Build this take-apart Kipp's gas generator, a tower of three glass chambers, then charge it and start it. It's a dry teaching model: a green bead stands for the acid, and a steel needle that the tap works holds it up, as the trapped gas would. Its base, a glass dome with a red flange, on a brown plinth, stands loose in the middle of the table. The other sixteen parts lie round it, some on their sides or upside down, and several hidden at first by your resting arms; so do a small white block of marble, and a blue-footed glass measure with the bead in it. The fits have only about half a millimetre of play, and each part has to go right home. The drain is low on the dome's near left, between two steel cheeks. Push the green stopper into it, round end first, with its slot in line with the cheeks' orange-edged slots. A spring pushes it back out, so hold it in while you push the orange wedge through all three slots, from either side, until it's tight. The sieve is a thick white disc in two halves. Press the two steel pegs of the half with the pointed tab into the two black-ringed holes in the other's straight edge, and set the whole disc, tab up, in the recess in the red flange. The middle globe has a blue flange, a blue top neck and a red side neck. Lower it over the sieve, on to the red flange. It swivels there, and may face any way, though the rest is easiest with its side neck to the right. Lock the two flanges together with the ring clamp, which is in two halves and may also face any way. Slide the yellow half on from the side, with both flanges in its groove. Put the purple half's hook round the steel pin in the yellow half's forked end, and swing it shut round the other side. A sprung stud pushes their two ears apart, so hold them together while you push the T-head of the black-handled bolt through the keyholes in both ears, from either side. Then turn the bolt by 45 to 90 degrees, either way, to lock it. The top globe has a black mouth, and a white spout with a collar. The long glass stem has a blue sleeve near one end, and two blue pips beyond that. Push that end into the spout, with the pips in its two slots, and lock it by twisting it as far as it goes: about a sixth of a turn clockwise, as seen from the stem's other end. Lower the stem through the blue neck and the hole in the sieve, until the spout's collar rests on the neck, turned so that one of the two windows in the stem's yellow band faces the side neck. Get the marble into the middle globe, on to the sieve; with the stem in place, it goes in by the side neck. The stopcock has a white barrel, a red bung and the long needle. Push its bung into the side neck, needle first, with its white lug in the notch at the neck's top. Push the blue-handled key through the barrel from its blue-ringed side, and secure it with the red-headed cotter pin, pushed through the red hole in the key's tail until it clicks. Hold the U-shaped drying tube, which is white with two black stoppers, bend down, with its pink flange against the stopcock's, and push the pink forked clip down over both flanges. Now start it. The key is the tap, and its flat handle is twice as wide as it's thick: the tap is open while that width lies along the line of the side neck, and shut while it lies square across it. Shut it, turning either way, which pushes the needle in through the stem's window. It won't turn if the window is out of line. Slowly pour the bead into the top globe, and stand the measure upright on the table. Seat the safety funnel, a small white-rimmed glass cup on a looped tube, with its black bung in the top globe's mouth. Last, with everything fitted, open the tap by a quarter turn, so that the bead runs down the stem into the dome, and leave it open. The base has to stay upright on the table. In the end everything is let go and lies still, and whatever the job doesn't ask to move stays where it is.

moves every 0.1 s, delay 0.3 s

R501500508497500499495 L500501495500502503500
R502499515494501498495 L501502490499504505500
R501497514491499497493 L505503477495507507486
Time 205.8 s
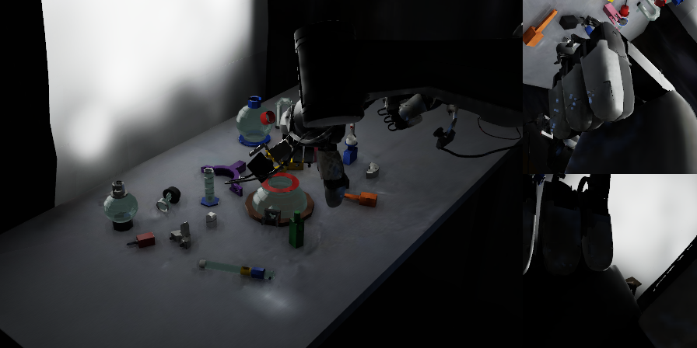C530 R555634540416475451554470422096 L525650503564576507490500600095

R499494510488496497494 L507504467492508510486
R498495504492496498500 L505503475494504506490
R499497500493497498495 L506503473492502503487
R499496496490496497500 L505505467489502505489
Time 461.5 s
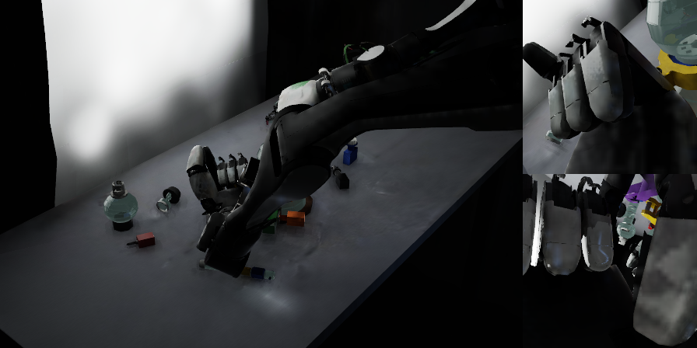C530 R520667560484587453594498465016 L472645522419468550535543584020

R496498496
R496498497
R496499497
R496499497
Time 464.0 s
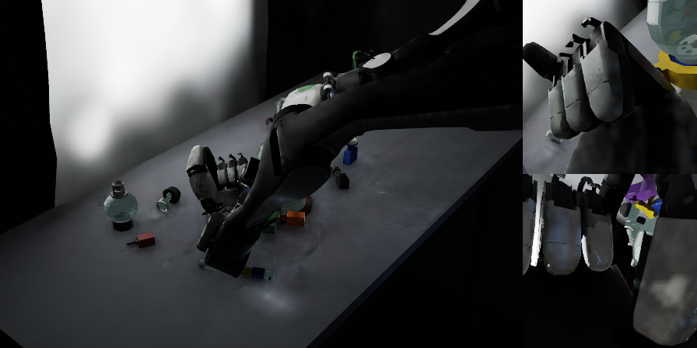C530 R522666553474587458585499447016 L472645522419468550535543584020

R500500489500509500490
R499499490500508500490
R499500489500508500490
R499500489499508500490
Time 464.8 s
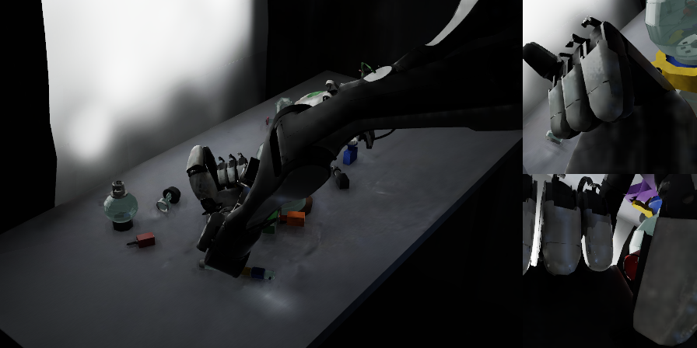C530 R524666548466588466570499429016 L472645522419468550535543584020

R498499498
hold
hold
hold
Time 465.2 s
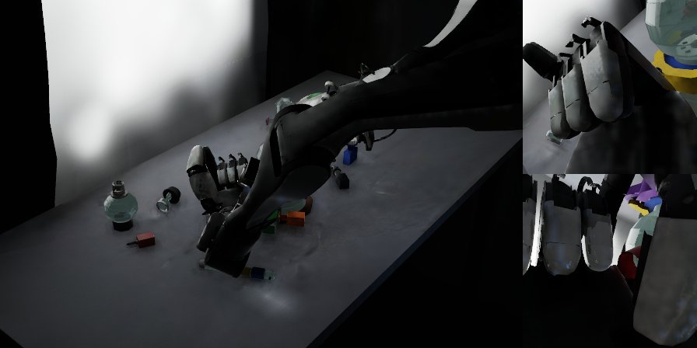C530 R523666547466587465570499429016 L472645522419468550535543584020

L499493501500501504500
L498485503499501508500
L497473505499502513500
L496463505499502517500
L498460504499502519505
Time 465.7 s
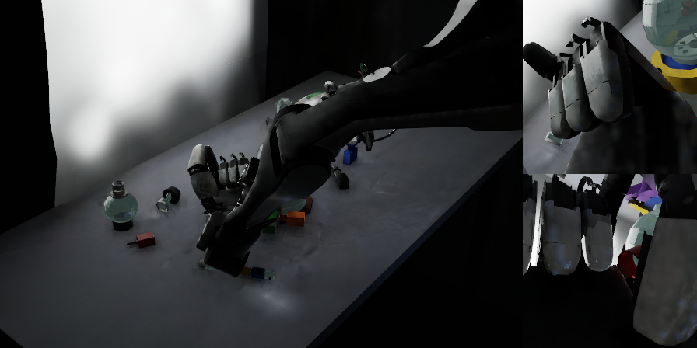C530 R523666547466587465570499429016 L473644523422465552534545583020

L499460503500502518505
L503463503500503518505
L506465503499503518505
L508467502499503518505
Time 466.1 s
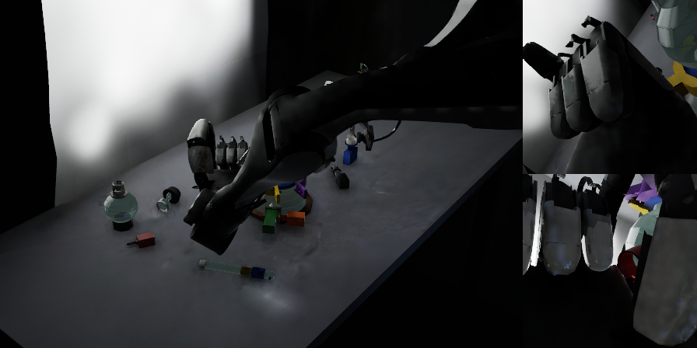C530 R523666546466587465570499429016 L474630525435447555526553581020

L510468500500504518505
L512471499500504517505
L514473499500504517505
L517476499500505517506
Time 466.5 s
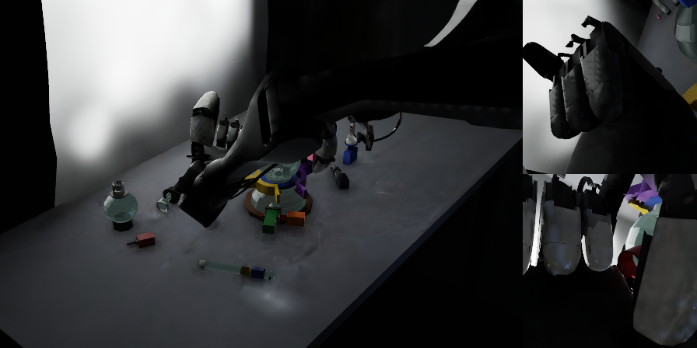C530 R523666546466587465570499429016 L479619526455434560516560579021

L517478498500505517505
L518481497500505517506
L519483497501506517505
L521486497501506517506
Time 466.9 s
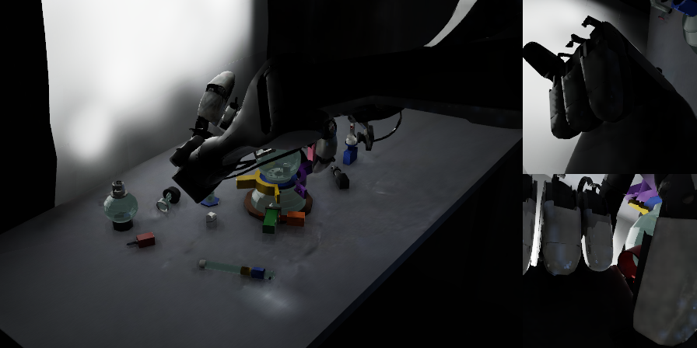C530 R523666546466587465570499429016 L487611526478426563507563577022

L521489497500506516505
L522491496500506516506
L521492495501506517505
L521495495500507516506
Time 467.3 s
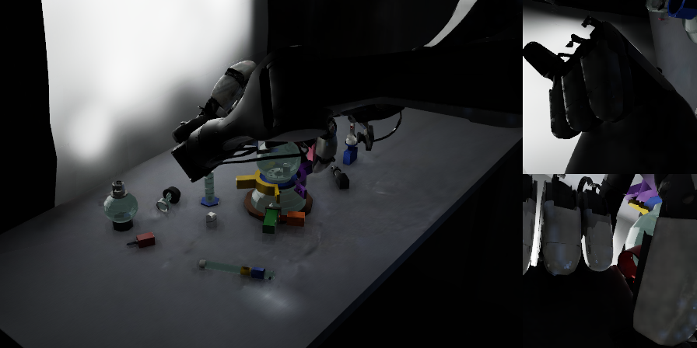C530 R523666546466587465570499429016 L496607525503424564500564577023

L521497496500507516505
L520499496500507516505
L519501496500507516505
L518503496501506517506
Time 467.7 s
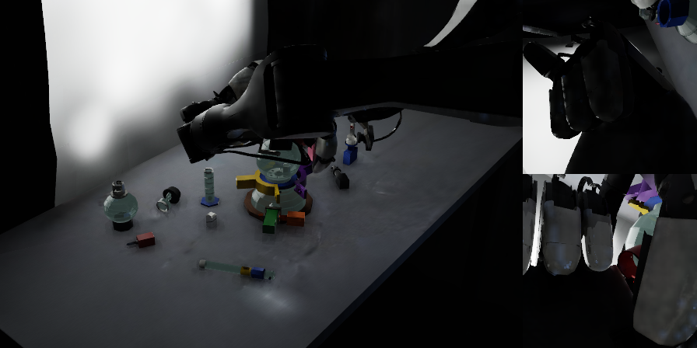C530 R523666546466587465570499429016 L506607523529428563492564577024

L516503497501506516506
L510501498500504509505
L507501499500503508505
L507505498500503510505
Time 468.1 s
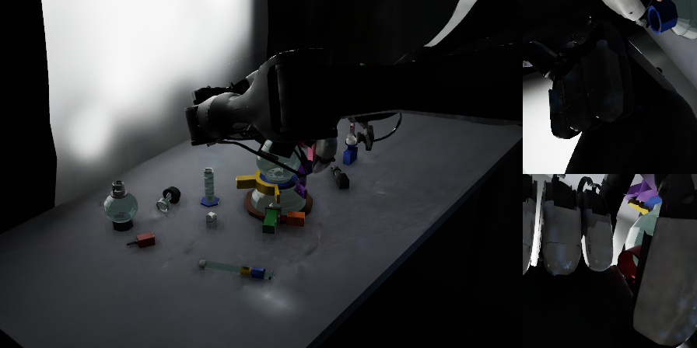C530 R523666546466587465570499429016 L513609521552438559485562577025

L507504498500503509505
L505502499500502506505
L504502500501502505505
L503503500500502506505
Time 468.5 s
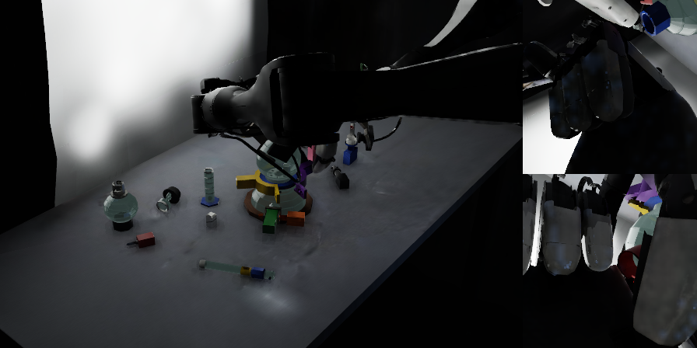C530 R523666546466587465570499429016 L516611520562446557482560578026

L504505499500502507505
L504503500500502507505
L504504500500502507500
L502500500501501503500
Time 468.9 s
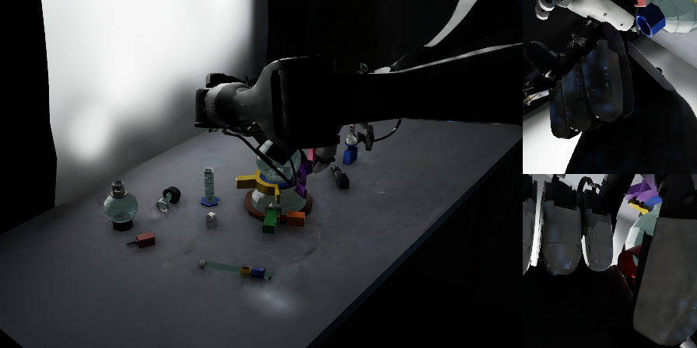C530 R523666546466587465570499429016 L518613520568451555479559578027

hold
hold
hold
hold
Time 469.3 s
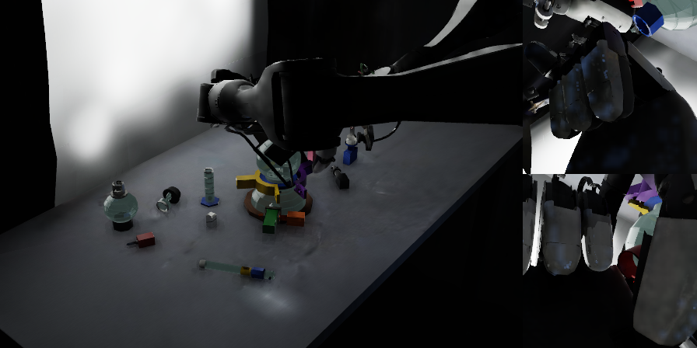C530 R523666546466587465570499429016 L519614520572455553478557579027

L502506499499502508505
L504512499499504515505
L504512502500505516505
L504512504500505516505
L500513504500505517505
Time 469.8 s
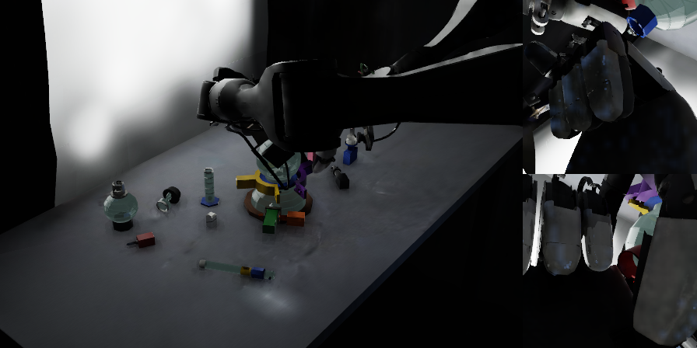C530 R523666546466587465570499429016 L520618519578465551474556579027

L499511505500505517505
L495511507501503517506
L494510508501503517505
L491510509501502517506
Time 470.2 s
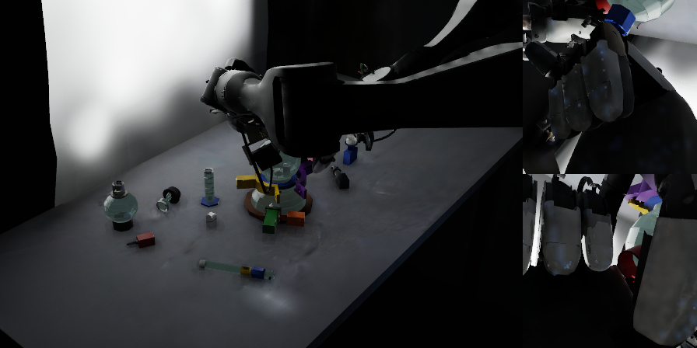C530 R523666546466587465570499429016 L519624519588487546466550580028

L489509511501502517505
L485509512502501517506
L483508513502501517505
L481506515503501517506
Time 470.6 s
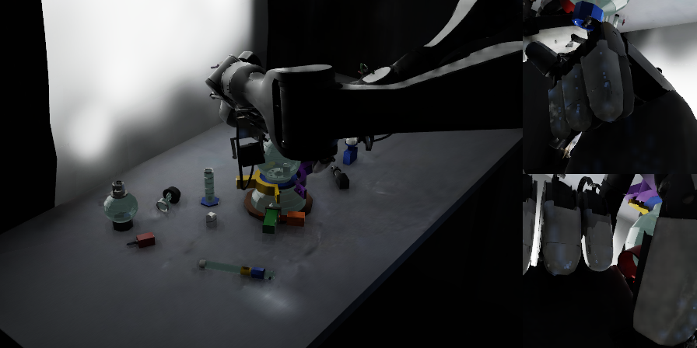C530 R523666546466587465570499429016 L514629521590510543456540581029

L480505516503501517506
L478505517504500517506
L477505517504500517505
L476504519505500517505
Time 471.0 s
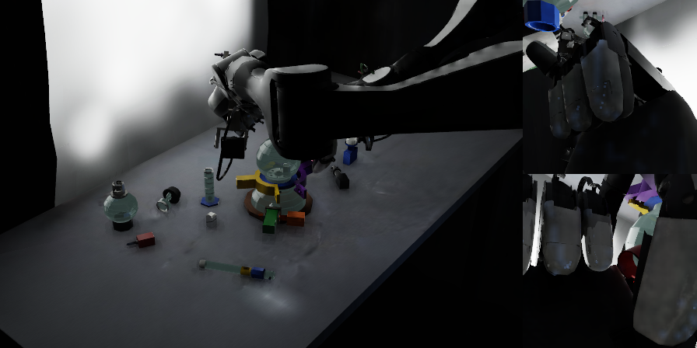C530 R523666546466587465570499429016 L506633526585532542450525583031

L476503520505501517500
L478504519505502515500
L480504519505502514500
L483506516504503512500
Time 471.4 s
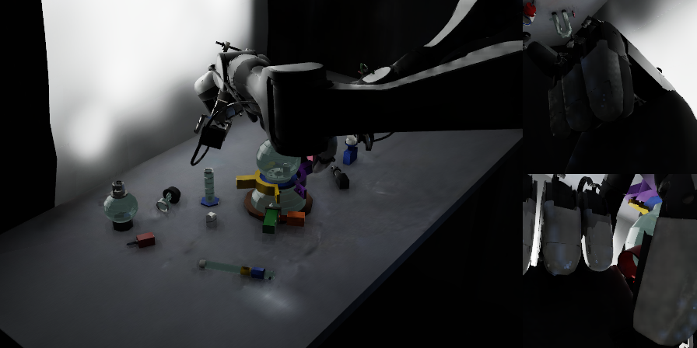C530 R523666546466587465570499429016 L496634532574550544446506584031

L486507514504504511500
L489510511503505509500
L490512509502505508500
L492518506501507507500
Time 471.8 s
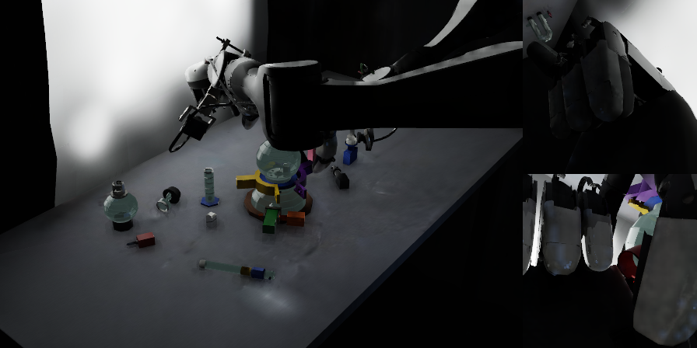C530 R523666546466587465570499429016 L488636538566560544450491586032

L494523503500509506500
L497531495496511503500
L498535489493511502500
L498534488493509501500
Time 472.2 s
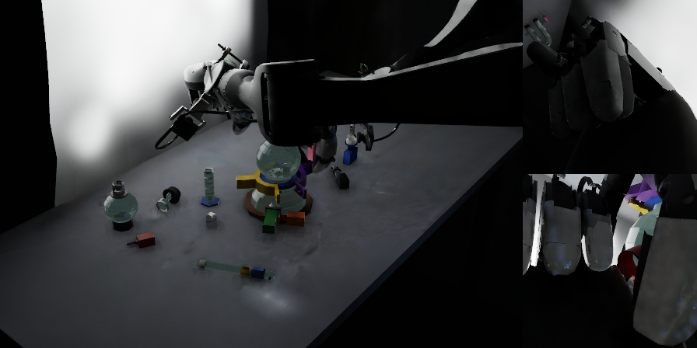C530 R523666546466587465570499429016 L485641540563566540460484590032

L499521493496505500500
L500516493497504500500
L501516491497504499500
L500515491496503499500
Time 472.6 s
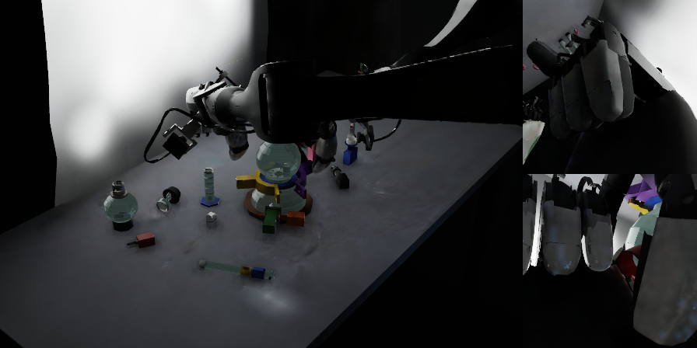C530 R523666546466587465570499429016 L485653536566570526472491596032

L499514492496503500500
L500510495498502500500
L501509496498502499500
L501509495498502499500
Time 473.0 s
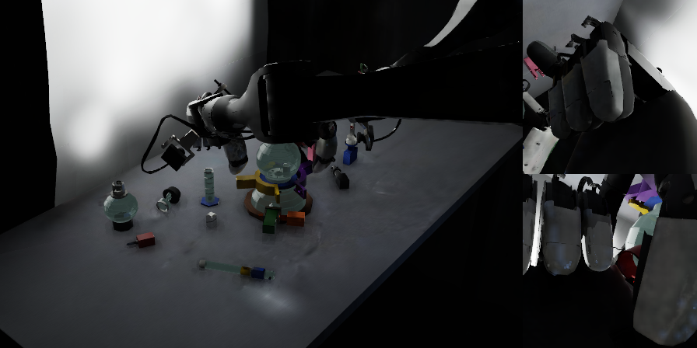C530 R523666546466587465570499429016 L485658533567571520477495597032

L499508496498501499500
L499507496498501500500
L500507497498501500500
L501504498
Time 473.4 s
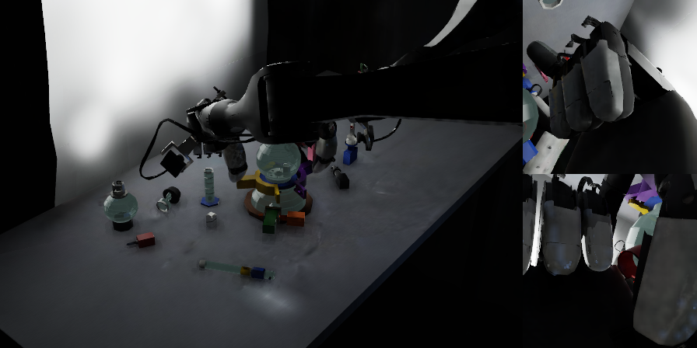C530 R523666546466587465570499429016 L486661531569571516479498598032

L500502500
hold
hold
hold
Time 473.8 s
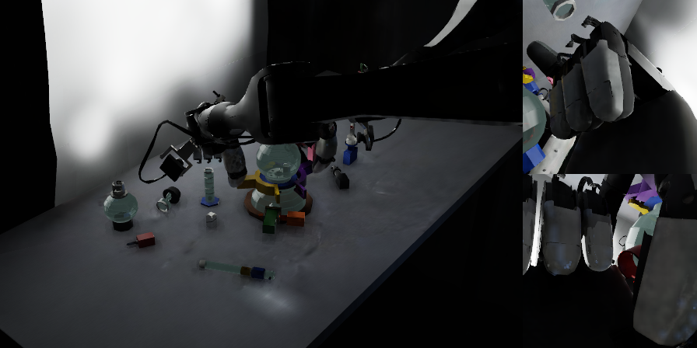C530 R523666546466587465570499429016 L486662530569571514480500598032

hold
L505504501
L508507501
L510509501
L511509501
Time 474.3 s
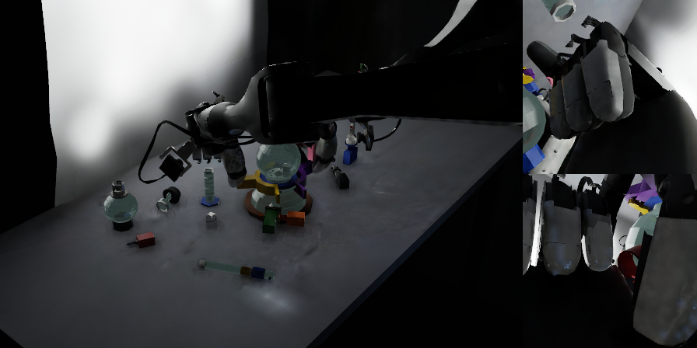C530 R523666546466587465570499429016 L485662531569571515480499598032

L507506501
L506505500
L506505501
L507506500
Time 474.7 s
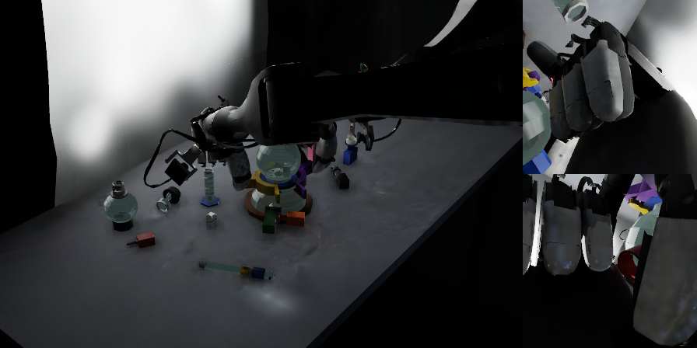C530 R523666546466587465570499429016 L488665531569571515480499598032

L508507501
L506505500
L504503500500500499466
L502501500500500500466
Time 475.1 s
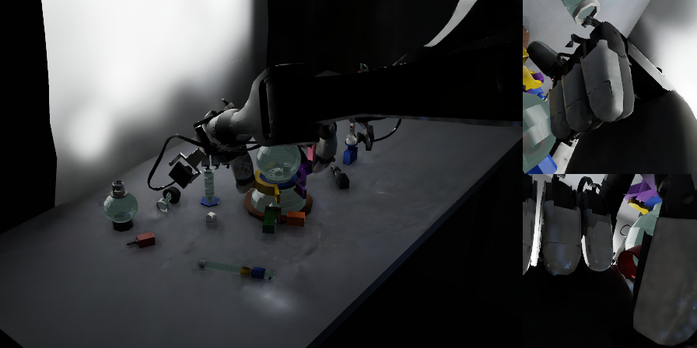C530 R523666546466587465570499429016 L490667531569571515480499598032

L501501500500500500480
L501500500500500500487
L501500499500501500487
L501501500500501500487
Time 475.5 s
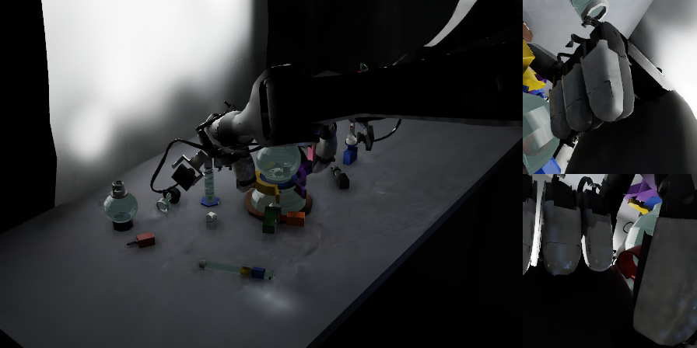C530 R523666546466587465570499429016 L490667531569571515479499598016

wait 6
R500500499500502501490 L501500498500497500490
R500500498500503501490 L501499497500495501490
R500501497500503500490 L503500496500494501490
R500500497501504500490 L504500497500494500490
R500500498501505500490 L505500496500494499490
R500500498500505500490 L505499497500493500490
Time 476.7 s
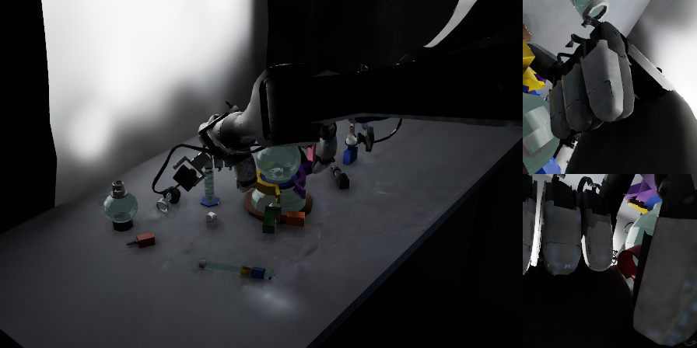C530 R523666546464587465568499427016 L491667531567572519475498597016

R500500498500504500490 L503499497499496499490
R500500498501504500490 L503499498
hold
hold
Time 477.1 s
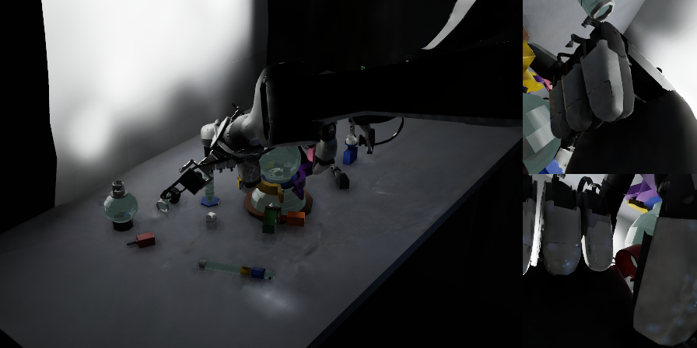C530 R524666545463587468564499423016 L492667530565572524468497595016

hold
hold
hold
R500501499500503500490
